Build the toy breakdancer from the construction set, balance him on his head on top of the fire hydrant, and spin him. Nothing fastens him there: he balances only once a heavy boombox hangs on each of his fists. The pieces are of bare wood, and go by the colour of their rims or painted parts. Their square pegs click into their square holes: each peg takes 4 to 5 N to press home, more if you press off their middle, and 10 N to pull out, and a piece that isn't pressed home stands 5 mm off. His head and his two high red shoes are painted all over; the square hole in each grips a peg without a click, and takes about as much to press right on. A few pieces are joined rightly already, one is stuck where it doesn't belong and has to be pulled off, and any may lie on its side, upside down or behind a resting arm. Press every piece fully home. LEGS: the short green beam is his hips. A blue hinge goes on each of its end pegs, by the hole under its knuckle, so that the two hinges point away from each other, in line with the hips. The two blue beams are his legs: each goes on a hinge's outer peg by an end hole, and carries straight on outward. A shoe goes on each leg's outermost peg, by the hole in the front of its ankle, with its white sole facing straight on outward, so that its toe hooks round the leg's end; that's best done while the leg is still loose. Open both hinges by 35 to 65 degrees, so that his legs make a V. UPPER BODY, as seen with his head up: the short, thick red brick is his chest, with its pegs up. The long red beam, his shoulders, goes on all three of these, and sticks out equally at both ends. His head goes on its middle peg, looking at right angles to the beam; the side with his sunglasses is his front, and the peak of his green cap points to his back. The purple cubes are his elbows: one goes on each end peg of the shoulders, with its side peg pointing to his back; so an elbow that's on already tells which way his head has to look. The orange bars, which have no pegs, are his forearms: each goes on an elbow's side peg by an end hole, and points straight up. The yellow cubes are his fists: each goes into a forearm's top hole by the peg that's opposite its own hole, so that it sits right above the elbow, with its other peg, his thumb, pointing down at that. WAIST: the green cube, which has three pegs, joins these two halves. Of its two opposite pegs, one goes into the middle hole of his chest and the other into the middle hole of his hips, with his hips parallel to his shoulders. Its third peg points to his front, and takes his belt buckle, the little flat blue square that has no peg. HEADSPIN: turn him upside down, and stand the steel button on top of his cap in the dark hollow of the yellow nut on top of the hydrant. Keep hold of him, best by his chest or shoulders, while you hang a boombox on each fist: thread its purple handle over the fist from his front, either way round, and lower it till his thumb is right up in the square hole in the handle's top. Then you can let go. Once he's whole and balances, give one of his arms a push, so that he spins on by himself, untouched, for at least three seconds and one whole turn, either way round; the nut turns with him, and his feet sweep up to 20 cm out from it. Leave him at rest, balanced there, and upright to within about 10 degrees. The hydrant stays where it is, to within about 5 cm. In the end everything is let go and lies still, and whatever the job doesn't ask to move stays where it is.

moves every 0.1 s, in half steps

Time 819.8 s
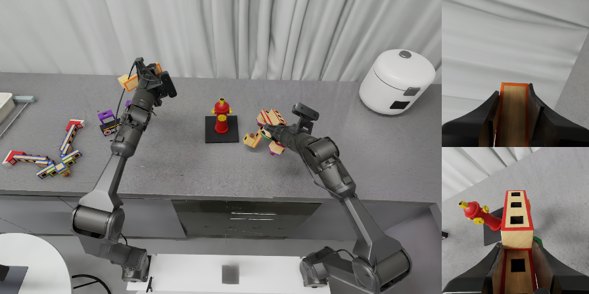C556 R547657372481562576588545485031 L454632409502513599518597487031

R476464504511496517490 L509470494511506503490
R477464505512494516490 L507470493511506500490
R477464505512494516490 L507470493511504500490
R477464505512494516490 L504470493513504499490
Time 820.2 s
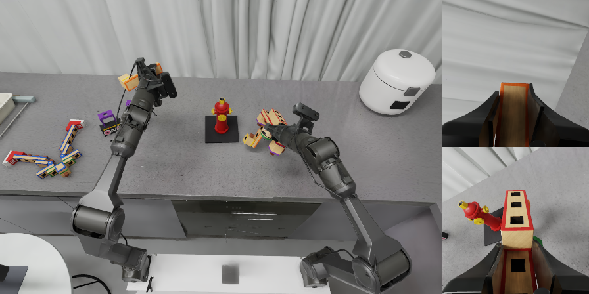C556 R547657372481562576588546485031 L455632409502513599517598486031

R476464504512494516490 L504470493511504497490
R476464504512494513490 L507470493511504497490
R476464504512494513490 L506468492511504497490
R476464504512494516490 L504468493513504499490
R476464504514494514490 L504468493513504499490
R476464504514494514490 L504468493511504497490
R476464504512494516490 L504470493510504499490
R476466504512494513490 L504470493511504500490
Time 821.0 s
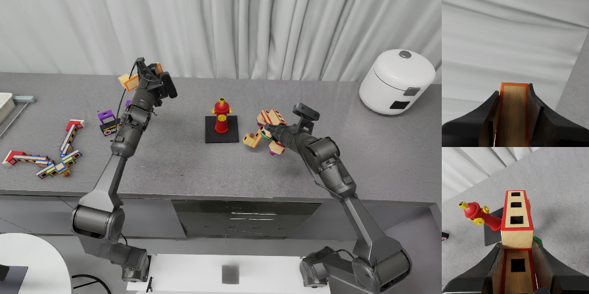C556 R547657372480562576587546485031 L455632409503513599517598487031

R476466504512494513490 L504470493511504500490
R476466504511494514490 L504468493511504497490
R476466504512494513490 L504468493511504497490
R476466504512494513490 L504468493513504499490
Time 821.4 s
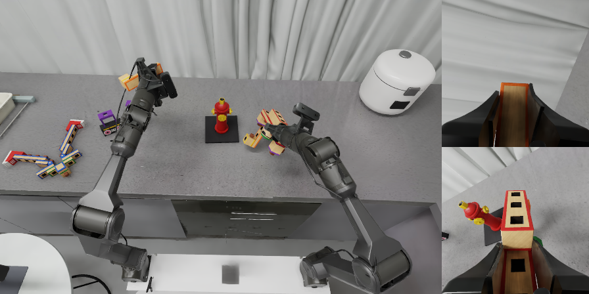C556 R547657372481562576587546485031 L455632409503513599517598486031

R474466505512494513490 L504470493511502500490
R474464505512494513490 L504468493511504500490
R474464505512494513490 L504470493511504497490
R476466504512492513490 L504470493510504499490
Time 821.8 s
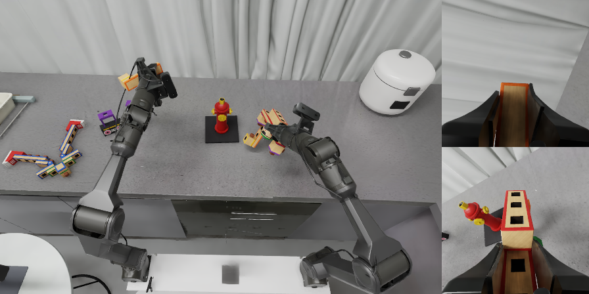C556 R547657372481562576587546484031 L455632409503513599517598487031

R474466505512492513490 L504470493511504497490
R474466505512492513490 L504470493511504497490
R476466504512494516490 L504470493511504497490
R477462505509500527490 L533474494515512510490
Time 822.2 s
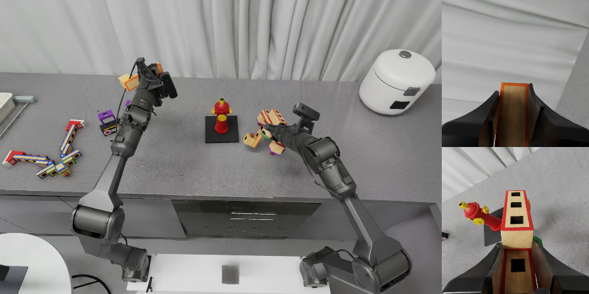C556 R547657372481562576587546485031 L455632409503513599517598487031

R476458507505506540490 L561480491519522520490
R476454507503510550490 L586484489523530530490
R476450507503512555490 L595486486526534533490
R476450507502512557490 L597488482526534533490
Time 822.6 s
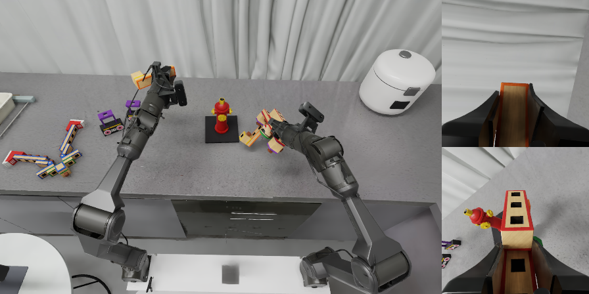C556 R548656372477562575577559474031 L467635408516508598501600491031

R476446507502512557490 L598490478528534532490
R476440507505512557490 L599494474528536529490
R477440508505512557490 L600496471528536529490
R477442508503512558490 L600498465529536527490
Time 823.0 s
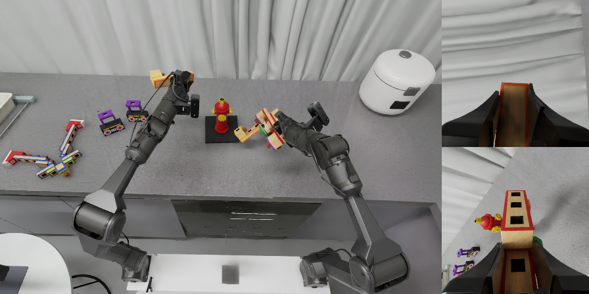C556 R548654373473561574559572463031 L481638404532503595482598503031

R479442510503512558490 L600500459529536527490
R476444512503514558490 L600502454528538526490
R477446514503514558490 L597504451528536523490
R478450518502514557490 L597508445528538520490
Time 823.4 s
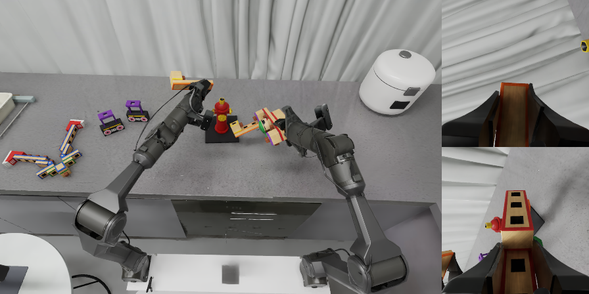C556 R548652373468559574539579453031 L495642398550498587468593520031

R480454522502514557490 L596510441527538519490
R480458525500516558490 L590510435528536517490
R481462529500516558490 L589510431529536516490
R482466531500516558490 L586510425529538513490
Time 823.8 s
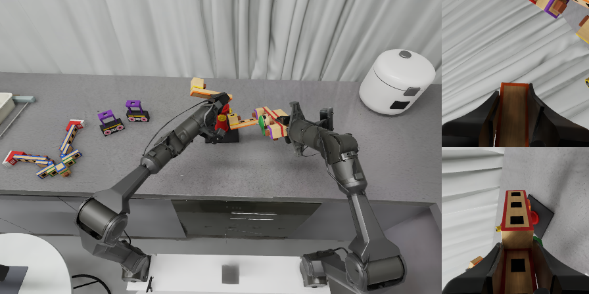C556 R548651375464557574516582445031 L509647388567496575461584539031

R484470532498518558490 L582510421527538510490
R487472532498518558490 L578510417528538509490
R490472532498518558490 L574512412528538509490
R492470532498520558490 L570512408528538506490
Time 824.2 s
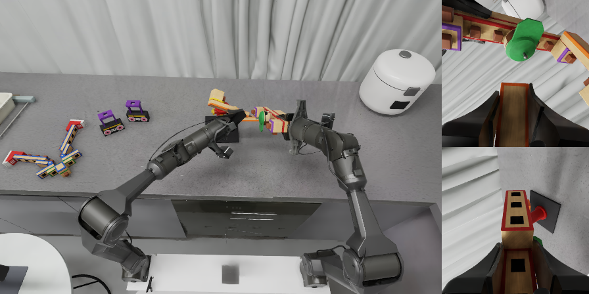C556 R549653378461555574494578438031 L521652376581494558464573558031

R494468534498520558490 L567514405527538505490
R494466531499518554490 L558508413524534502490
R494466528501516550490 L548504423521530499490
R492466524503514544490 L540492453516522493490
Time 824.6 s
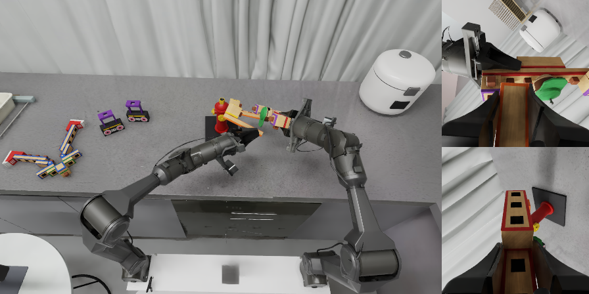C556 R551654380459553574474571435031 L530656363591492541472562574031

R491464522505512540490 L537482478510516490490
R491464520506510535490 L528476498506508489490
R490462518509508533490 L523466503503504486490
R488462517511506528490 L514462503503504486490
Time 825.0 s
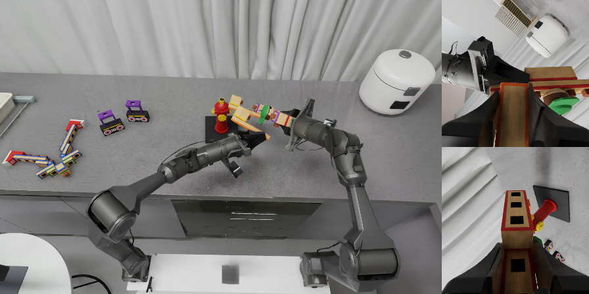C556 R551654382459552575467568434031 L534658363593492536475559577031

R487462515511506526490 L510462502500502486490
R487462515509504524490 L503464500500502486490
R487462512511504523490 L500468497499502487490
R487462512511504523490 L499468499499502487490
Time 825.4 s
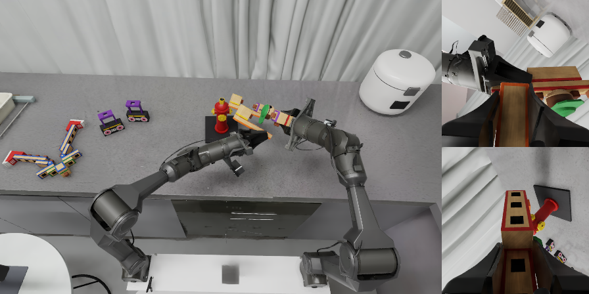C556 R552654382459552575465567434031 L536657363593491535476558578031

R487462512511502523490 L499468499499502487490
R487462512511502523490 L497468497497502486490
R486462511512502521490 L497468497497500486490
R486464511511502520490 L497468497497500486490
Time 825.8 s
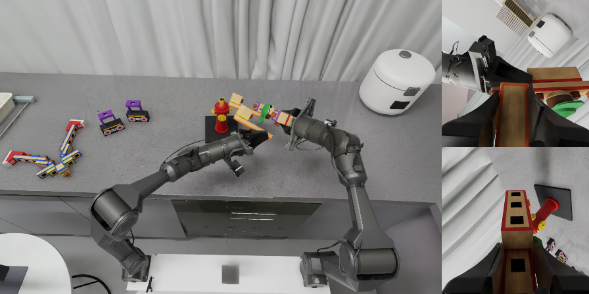C556 R552654382458551575464567435031 L536657363593491535476558578031

R486464511511502520490 L496468499497500486490
R486462511511502520490 L496468499497500486490
R486462511511502520490 L496468499497500486490
R486462511511502520490 L496470499497500486490
R486462511511502520490 L496468499497500486490
R486462511511502520490 L496468499496500487490
R486466511510502519490 L496468499496500487490
R487472507508500514490 L496470499496500487490
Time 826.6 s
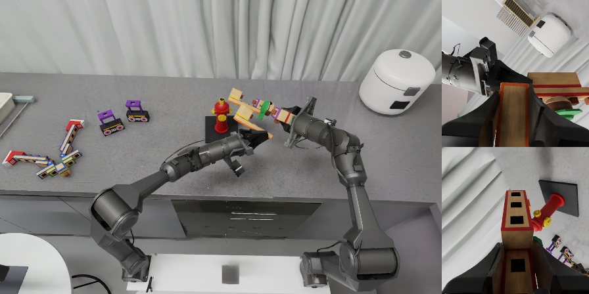C556 R551652383457547577460567437031 L536657363593491535476558578031

R489480503505500511490 L496468499497500486490
R489484500504498510490 L496468499497500486490
R489484500503498509490 L496470499497500486490
R490486498503498509490 L496470499496500487490
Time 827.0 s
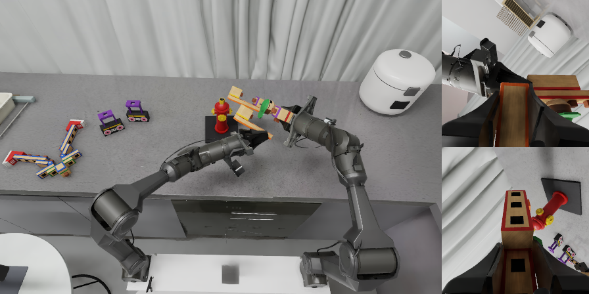C556 R551651384457546578460567438031 L536657363593491535476558578031

R490488498503500509490 L496470499496500487490
R490486498503500509490 L496470499496500487490
R490488498503500509490 L496468499496500487490
R490488498501498507490 L496468499497500486490
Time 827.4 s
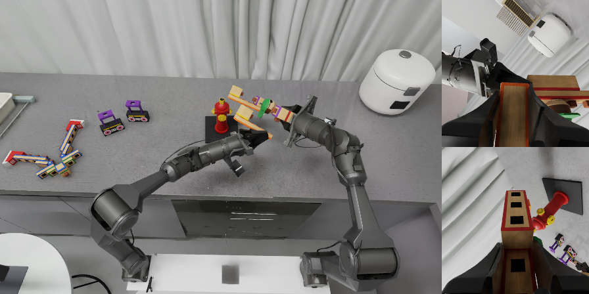C556 R551651384457546578459567438031 L536657363593491535476558578031

R490488498501498507490 L496470499496500487490
R489490497501498507490 L496470499496500487490
R489496497498498507490 L496470499496500487490
R489502500498498507490 L496468499497500486490
R489506500497498506490 L496468499497500486490
R489504500497498506490 L496470499496500487490
R489502497497498506490 L496470499496500487490
R489500497498498507490 L496470499496500487490
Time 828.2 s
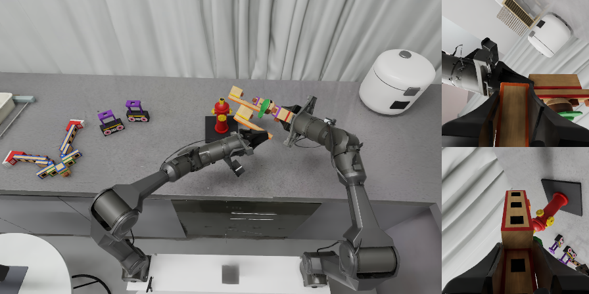C556 R551651384457546578459567438031 L536657363593491535476558578031

R487498496498498507490 L496470499496500487490
R487498496498496507490 L496470499496500487490
R487498496498496507490 L496470499496500487490
R487498496500496506490 L496468499496500487490
R487498496498498507490 L496470499497500489490
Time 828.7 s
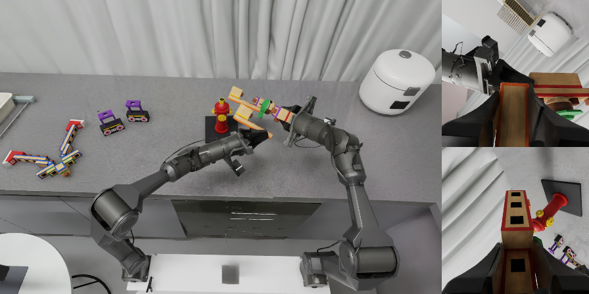C556 R551652384457547578460567438031 L536656363593490535477559577031

R487498496498498507490 L497474497499502490490
R487496496498498507490 L497478497500502492490
R487496496498498507490 L497478497500502492490
R487496496498498507490 L497482497500500492490
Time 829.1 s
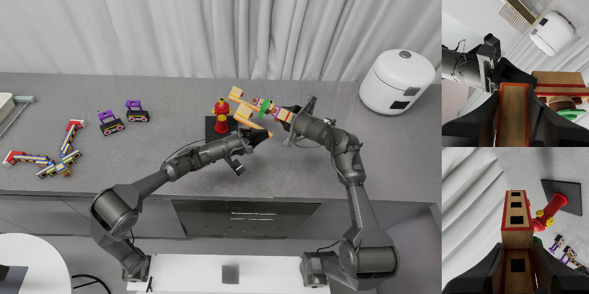C556 R551652384457547578459566438031 L536655363593489535478559578031

R487496496498496507490 L496482499499500493490
R487496496500496506490 L496484499500500494490
R487496496500496506490 L497486497
R487496496498496507490 L497486497
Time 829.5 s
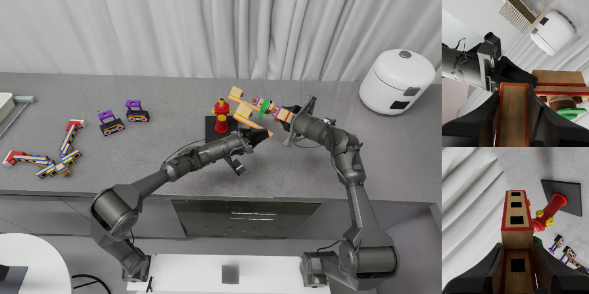C556 R551652384457547577459567437031 L536655363593489535478560577031

R487496496498498507490 L497486497
R487496496498498507490 L497486497
R487496496498498507490 L497486497
R487496496500496506490 L497486497
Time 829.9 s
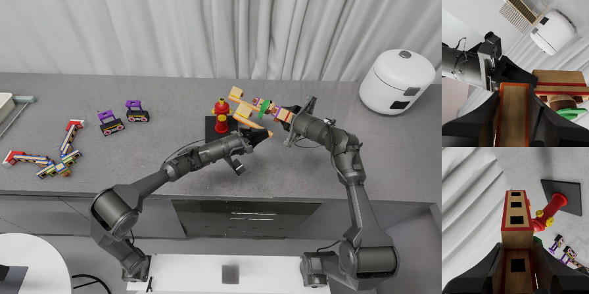C556 R551652384457547577459566437031 L536655363593488535478560577031

R487496496500496506490 L497488497
R487496496500496506490 L499490499
R487496496498498507490 L499490499
R487496496498498507490 L499490499
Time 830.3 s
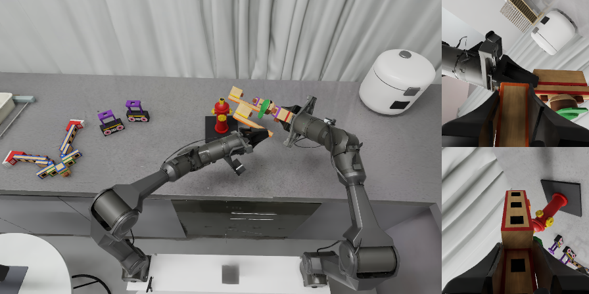C556 R551652384457547577459567437031 L536655363593488535479560577031

R487496496498498507490 L499490499
R487496496500496506490 L499490499
R487496496500496506490 L499492499
R487496496500496506490 L499494499
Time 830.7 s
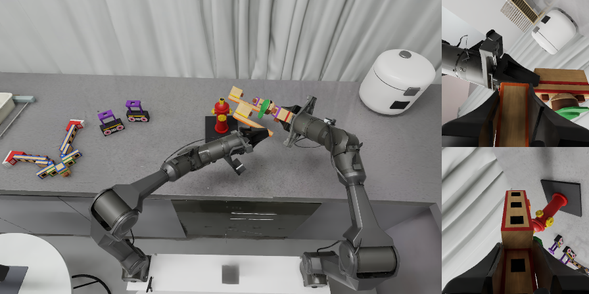C556 R551652384457547577459567437031 L536654363593487535479560577031

R487496496498498507490 L499496499
R487496496498498507490
R487496496498498507490
R487496496498496507490
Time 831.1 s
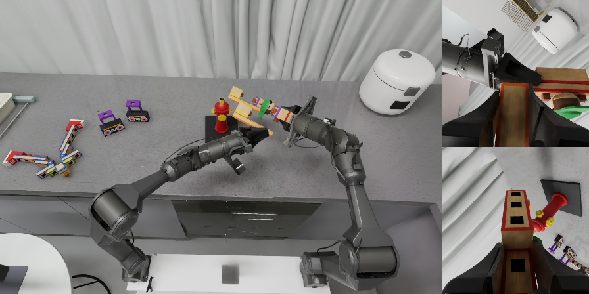C556 R551652384457547577459566437031 L536654363593487535480560577031

R487496496500496506490
R487496496500496506490
R487494496500498506490
R487494496498498507490
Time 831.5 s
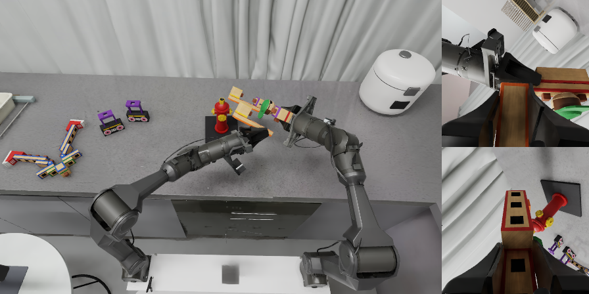C556 R551652384457547577459566437031 L536653363593487535480560577031

R487494496500498508490 L508496503500500497490
R487494496500498508490 L514492506499498496490
R487494496500496506490 L518492507497498494490
R487494496500496506490 L517504509
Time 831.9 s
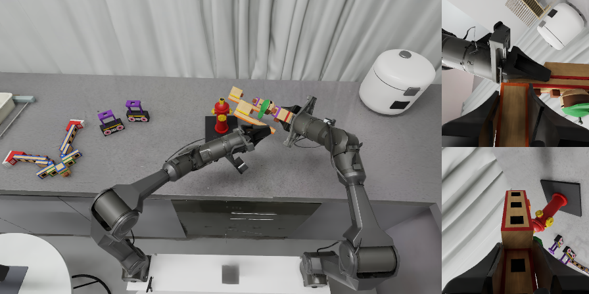C556 R551652384457547577459566437031 L537650363592482535482560578031

R487494496500496506490 L517514514
R487494496501498507490 L518516516497498500490
R487494496500498508490 L517514514
R490496496500498506490 L518512513
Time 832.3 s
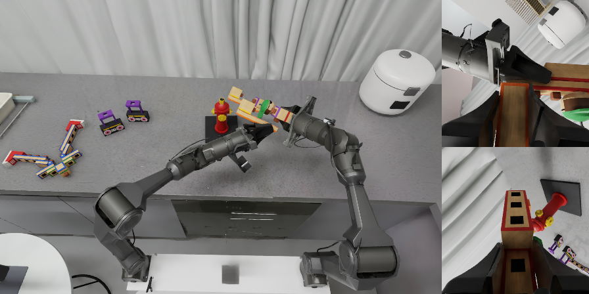C556 R551652384457547577459566437031 L539650364592481536482561578031

R490494496500498506490 L518510510497500500490
R490494496500498506490 L514510509
R490496496500498506490 L510514507
R490496496500498506490 L508514506
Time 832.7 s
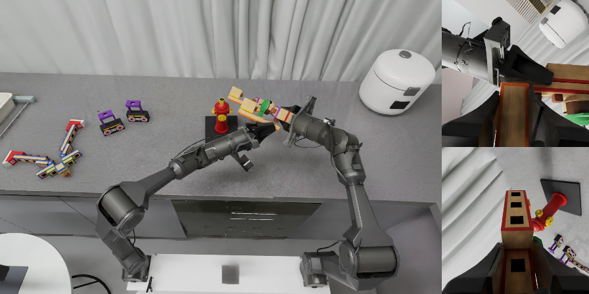C556 R551652384457547577459566437031 L541649365591480535483561577031

R490496496500498506490 L507514504
R490496496500498506490 L507514504
R490496496500498506490 L506514506
R492496497 L506514506
R494496497 L506514506
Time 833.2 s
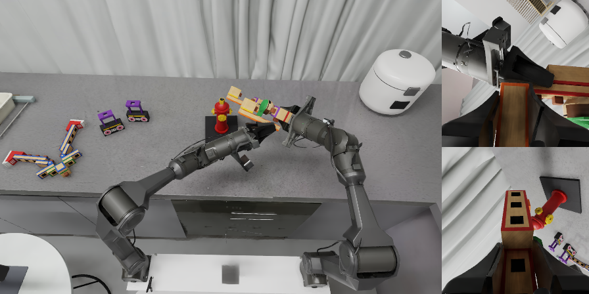C556 R550652384456546577458565437031 L541649365591480535483561577031

R497496497 L506514506
L506514506
L504512504
L501508501
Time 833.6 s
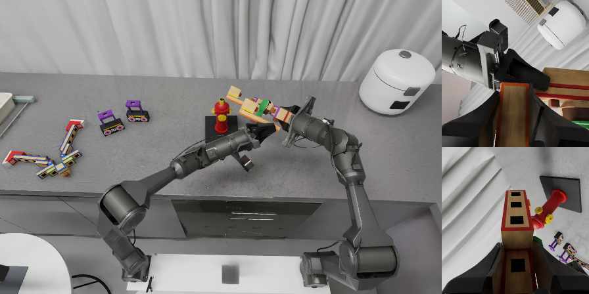C556 R550652384456546577458565437031 L541651365591481536482562577031

L500502500
L501500499
hold
L500496497
L499492499501500499490
L499490499
L499490499
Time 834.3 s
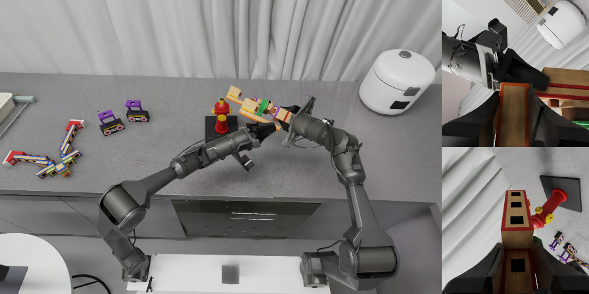C556 R550651384456546577458565437031 L541650366591481536482561577031

L497490497
L497492497
L499494499
L497494497
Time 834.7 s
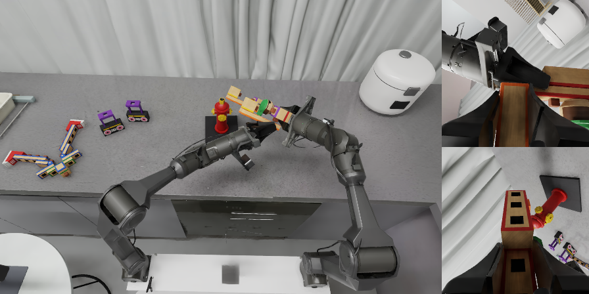C556 R550651384455546577458565437031 L541650366591481536482561577031

L497494497
L497496497
L497496497
L497496497
L497496497
L497494497
L497496497
L497496497
L497494497
L499494499
L497494497
L497494497
L499494499
L499494499
L497494497
L497496497
L497496497
L497496497
L497496497
L497494497
L499496499
L499496499
L499496499
L496494499501498499490
L494490497
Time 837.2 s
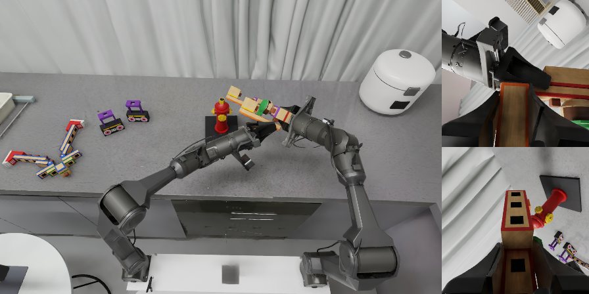C556 R550651384455546577458565437031 L541650366591481536482561577031

L494490497
L494492497
L496496499
hold
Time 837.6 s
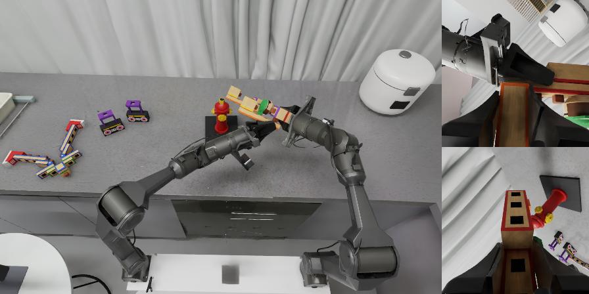C556 R550651384455546577458565437031 L541648365591480536482561577031

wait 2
L499504501
L500506503
L500506503
L500504503
L500506503
L500506503
L501504504
L503502506501500499490
L504500507
L506498509
L506500509
L504500507
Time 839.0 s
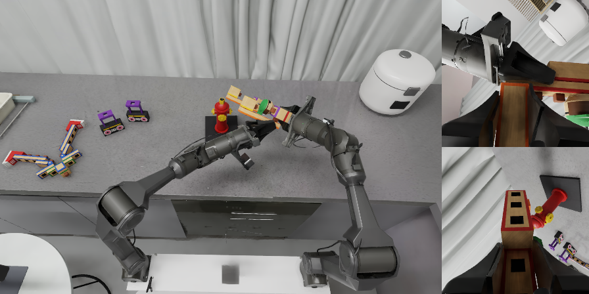C556 R550651384455546577458565437031 L541648366591480536482561578031

L504500507
L504500507
L504500507
L504500507
L503500506
L501500504
hold
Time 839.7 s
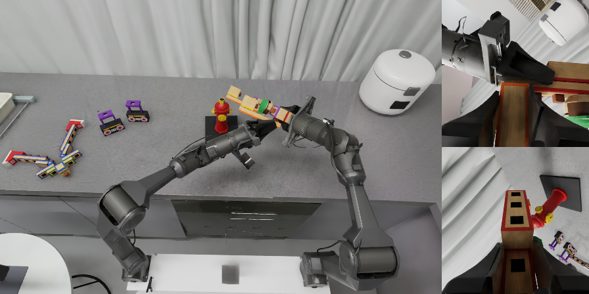C556 R550651384455546577458565437031 L541648366591480536482561578031

hold
R497504500 L501492507503500500490
R496508499499498499490 L504486510504498501490
R493518496494496497490 L500478511504498499490
R489528491490494496490 L494472508504498496490
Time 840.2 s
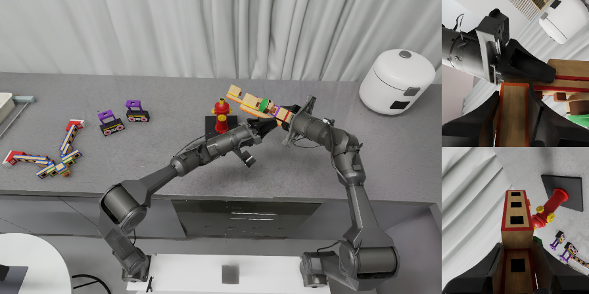C556 R550651384456545577457565437031 L542647367591479536482559579031

R485538487487490496490 L490466507503498494490
R480542485486488494490 L489460505503498492490
R479546484485488493490 L487458504504498490490
R478550483485486493490 L486456503504498490490
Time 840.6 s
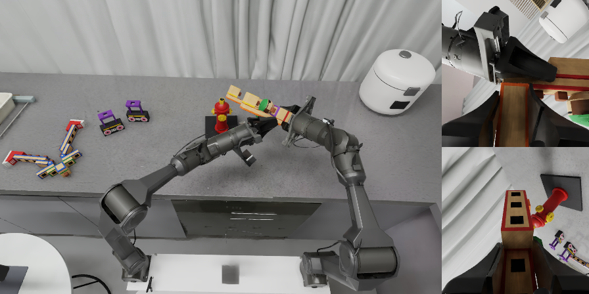C556 R550651384455545577458565437031 L542646368591479537482559579031

R476554481482486493490 L486452503506498489490
R475558480480486491490 L483446503504498487490
R472562477479484493490 L482440504506498486490
R472564477479484493490 L482440504506498486490
R472564477479484493490 L482440504506498486490
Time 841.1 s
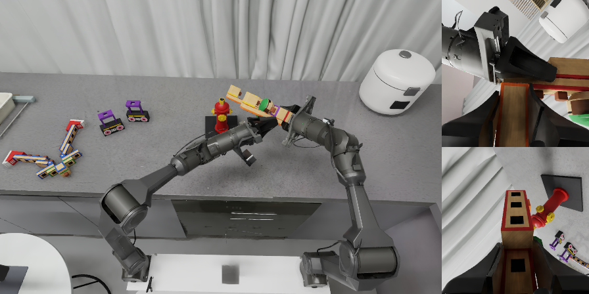C556 R550651384456545577458566437031 L542646368591479537482559579031

R472564477479484493490 L482442504506498486490
R471564475477484494490 L480442502506498486490
R471564475476484492490 L480442502506498486490
R471564475476484492490 L480442502506498486490
R471564475477484494490 L480442502506498486490
R471564475477484494490 L480442502506498486490
R471564475478484491490 L480442502506498486490
R471564475478484491490 L480442502506498486490
R471564475477484494490 L480442502506498486490
R479550484483488494490 L486458503504498490490
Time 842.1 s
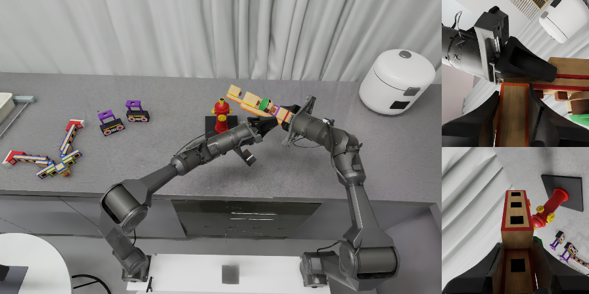C556 R550651384456545577458566438031 L542646368591479537482559579031

R485538490487490496490 L491472503503498494490
R489530494490492496490 L494482503501498496490
R489530494490492496490 L494480503
R492524497492494497490 L497488503500500497490
R494518500494496497490 L499494504499500499490
R497514503496498499490 L501498504
R499510504 L503504503499500501490
R500504506499500499490 L504508504
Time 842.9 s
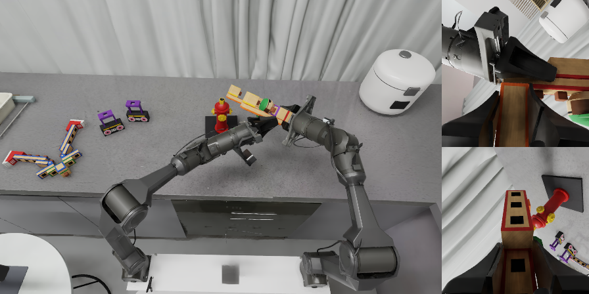C556 R550651384456545578458566438031 L542646368591479537482559579031

R503500509501502499490 L504514504497500503490
R504498510 L506518506496500504490
R504498510 L506518506496500504490
R503500509 L504518504
R503500506 L506518503
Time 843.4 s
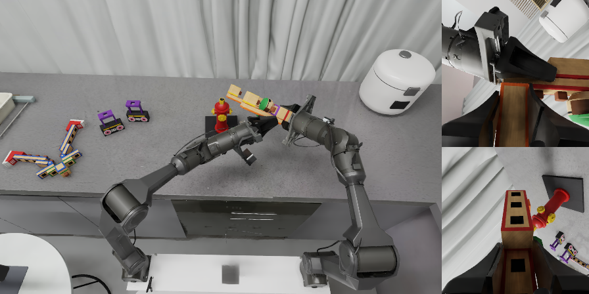C556 R550650385456545578458566438031 L542646368591479537482559579031

R503500506 L506518503
R504500507 L506518503
R503500506 L506518503
R503500506 L506518503
R501500507 L506518503
R501500507 L504516501
R503500506 L504514501
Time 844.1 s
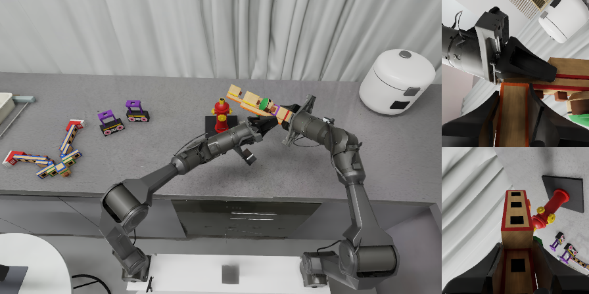C556 R550651385456545577458566438031 L542646368591479537482559578031

R503498506 L504514501
R501498504 L504514501
R501498504 L504514501
R501498504 L504514501
R501498504 L504514501
R501498504 L504514501
R501498504 L504512501
R503498506 L503512500
R503496506 L503510500
R501496504 L503510500
R501496504 L503510500
R501494504 L503510500
R501494504 L503510500
R501494504 L503508500
R501494504 L503508500
R504498504 L500500500500498500490
R506502506 L496494501
R506504506500502500490 L494490500501498499490
R506506506 L493484501503498497490
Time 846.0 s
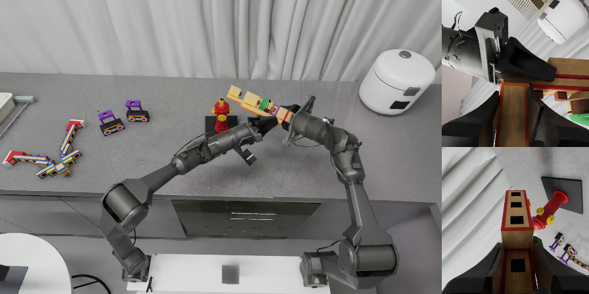C556 R550651385456546577459566437031 L542647369591480537481560578031

R506508506499502499490 L490478501
R508512506 L487472501503498494490
R508512506 L487470501504498493490
R508512506 L487472501504498493525
R508512506 L487472501504498493525
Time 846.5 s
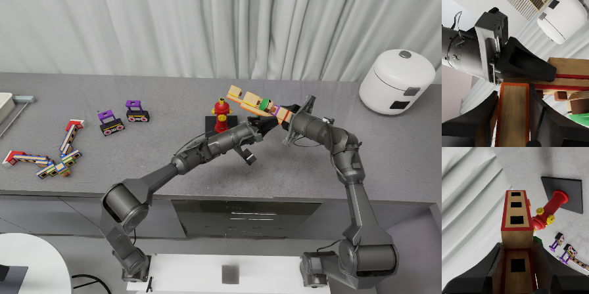C556 R550652385456546577459566437031 L542647369591481537481560578043

R508512506 L487472501504498493521
R508512506 L487472501504498493500
R508510506 L487472501504498493500
R508508506 L487472501504498493500
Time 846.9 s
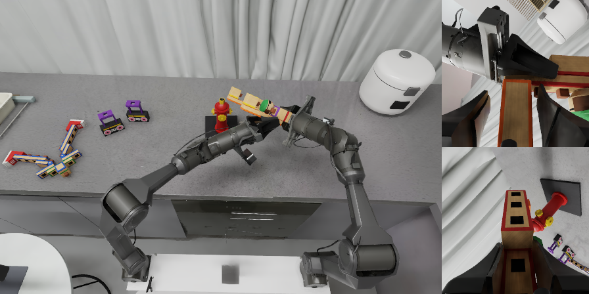C556 R551653385456547577460566437031 L542647369591480537481560578055

R506504506 L489474500506498494500
R504502504 L492476497504498496500
R504502504 L493480496
R503502503 L493480496
